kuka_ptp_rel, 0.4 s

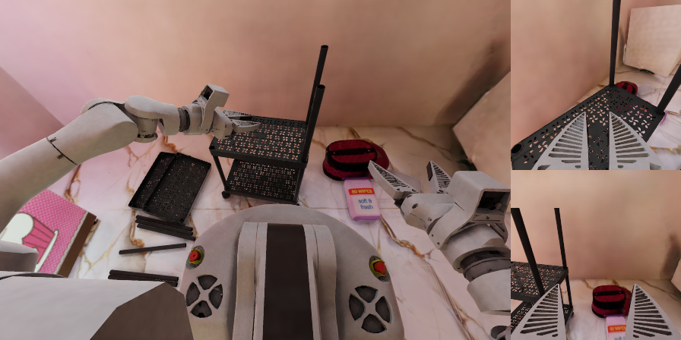R joints -127 3 9 -164 4 -17 6, 339 -263 539, 94 -1 -35, 0 -100 2, 119. L joints 42 68 22 -121 -53 31 -16, 552 107 481, 56 -63 -54, -77 -64 -6, 35. Base. Head 5 55. Camera 39 32 950, 56 9 -82, 7 -100 -6

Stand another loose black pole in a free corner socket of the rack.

L: PTP_REL {A1 26.53, A2 14.94, A3 -28.11, A4 5.37, A5 -0.82, A6 -8.48, A7 -13.48}
L: GRIP(35.9)
